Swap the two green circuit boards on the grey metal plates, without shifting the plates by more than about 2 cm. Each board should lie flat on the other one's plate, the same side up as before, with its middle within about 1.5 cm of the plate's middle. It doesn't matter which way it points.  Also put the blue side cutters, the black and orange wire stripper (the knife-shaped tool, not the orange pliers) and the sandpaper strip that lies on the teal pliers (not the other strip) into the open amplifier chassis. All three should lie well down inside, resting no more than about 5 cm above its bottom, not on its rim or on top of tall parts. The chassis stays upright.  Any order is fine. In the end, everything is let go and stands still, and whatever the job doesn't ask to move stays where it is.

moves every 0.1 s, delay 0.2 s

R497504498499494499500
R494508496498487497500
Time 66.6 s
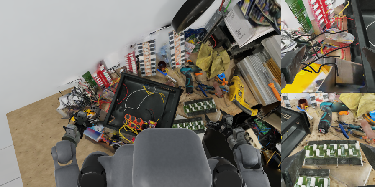C571 R597775321479559578596499527089e613709173 L433774326522558579596501472088e438734179

R494514493497479495494
R492517491496474494494
R493520490496473493491
R492519491496473493494
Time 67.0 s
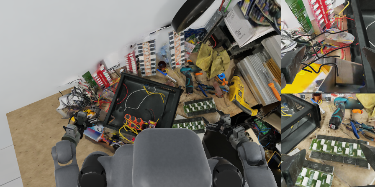C571 R592778319464562569588497548086e622705179 L433774326522558579596501472088e438734179

R492519491496472494492
R491518491496472494495
R492519492496472493493
R490518491496472493495
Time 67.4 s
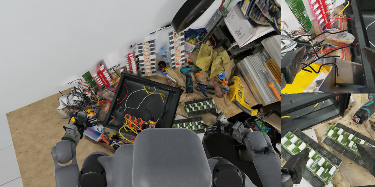C571 R588785314446569547561494579077e638699194 L433774326522558579596501472088e438734179

R490518492496472494492
R489519491496472494495
R490519491496472494493
R490518490495472494495
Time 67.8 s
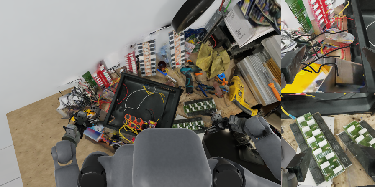C571 R583792310438576520525495597069e650694216 L433774326522558579596501472088e438734179

R494514493496479495495
R496510495498486496500
R499506497499494498500
R500503498
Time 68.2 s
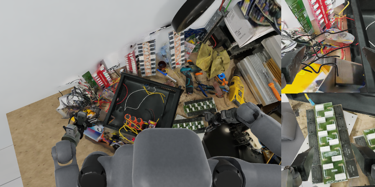C571 R580798307441581496492499600063e656686241 L433774326522558579596501472088e438734179

R501502498
R500501499
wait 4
R493508498
R487517497
R484522493
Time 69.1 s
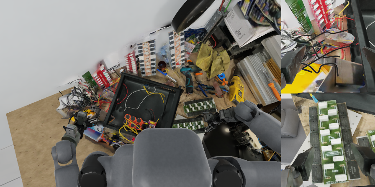C571 R579799307442581494489499599062e656684246 L433774326522558579596501472088e438734179

R484523492
R488519493
R491514494
R496508497499499500484
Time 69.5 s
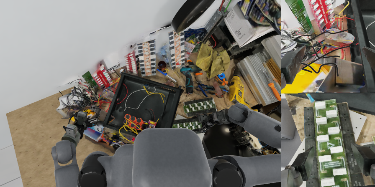C571 R573807306442581495489499599062e655682256 L433774326522558579596501472088e438734179

R499503498499499500484
R501501500499500500470
R500500500500500500478
R500500500500500500486
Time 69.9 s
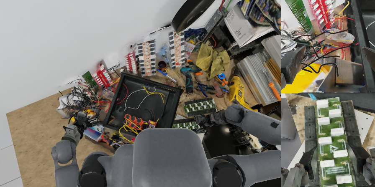C571 R571810305442581493488500599046e654681262 L433774326522558579596501472088e438734179

R500500500500500500486
R505492499500500500486
R511484498
R510480502
R507481504
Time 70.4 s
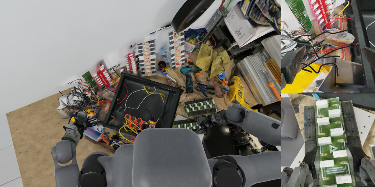C571 R573809304442581492488502599043e654682259 L433774326522558579596501472088e438734179

R503487505
R499493505
R498497504
R498497503
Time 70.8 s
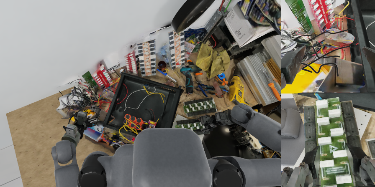C571 R576804304442581492489501599043e656683250 L433774326522558579596501472088e438734179

R498497503
R498497503
R499498502
hold
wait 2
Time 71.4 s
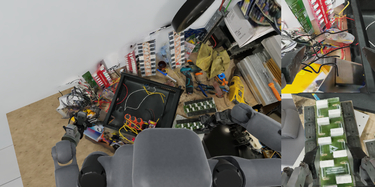C571 R576803305442581493488500599043e656684246 L433774326522558579596501472088e438734179

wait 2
R502488499500501503490
R505476497500502505490
R500456503500506511490
R493442508500508516490
R473455522501510510490
R455474531502511502490
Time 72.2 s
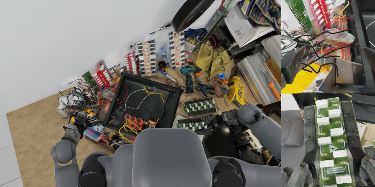C571 R576790303433574494493502600043e655687237 L433774326522558579596501472088e438734179

R441486528501508500490
R439494525500506500490
R441500523499506499490
R441502522498506499490
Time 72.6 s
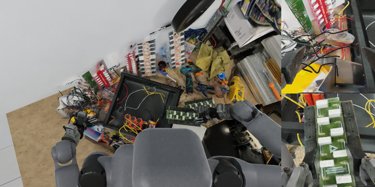C571 R558779317428569508510499600043e655686242 L433774326522558579596501472088e438734179

R441503521498505499490
R440501523499505499490
R439501524500506499490
R438501525500506500490
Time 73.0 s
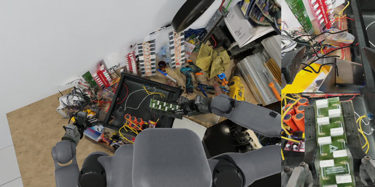C571 R535779329430570516522500597043e650676273 L433774326522558579596501472088e438734179

R445518521499506497490
R454535520498507494490
R473555509496505491490
R488564502496504489490
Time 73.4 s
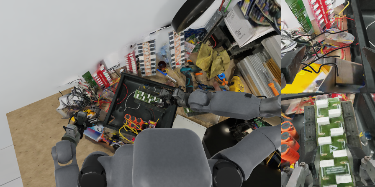C571 R513782341434572523534500594043e636678299 L433774326522558579596501472088e438734179

R498560498497503491490
R497548497498501494490
R500532499499501497490
R501522499e487504509
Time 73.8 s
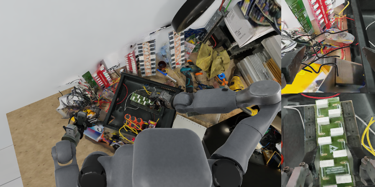C571 R508804342445580524539500592043e623687313 L433774326522558579596501472088e438734179

R501512499500500500517e489496508
R502506500500499499517
R502503502500500499514
R503504500500500499505
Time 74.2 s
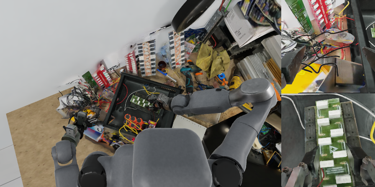C571 R508811342446581523540501592049e618690317 L433774326522558579596501472088e438734179

R503504499
R503504499
R502503499
R501502499
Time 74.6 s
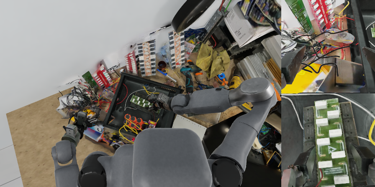C571 R508811342446581523540500592058e618689317 L433774326522558579596501472088e438734179

hold
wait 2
R504489499
R509478498
R526465499500496500500
